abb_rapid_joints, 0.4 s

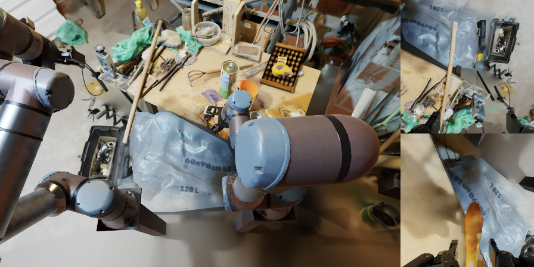R joints 90 -94 151 -159 -81 -36, 331 -128 37, 20 16 -97, -61 79 0, 44. L joints 73 -126 112 -102 -82 -15, 372 371 426, 47 1 -88, 0 100 1, 87. Camera -177 -30 962, 47 -1 -89, -5 -100 -2
T_ROB_R: MoveAbsJ [90.4,-94.4,151.4,-158.6,-81.2,-35.6], vmax, fine, tool0;
T_ROB_R: g_MoveTo 44.2;
T_ROB_L: MoveAbsJ [73.1,-126.0,112.2,-102.1,-81.6,-14.6], vmax, fine, tool0;
T_ROB_L: g_MoveTo 87.4;

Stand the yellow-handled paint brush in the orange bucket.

T_ROB_R: MoveAbsJ [90.2,-92.1,152.0,-161.3,-81.1,-35.7], vmax, fine, tool0;
T_ROB_R: g_MoveTo 43.8;
T_ROB_L: g_MoveTo 87.6;
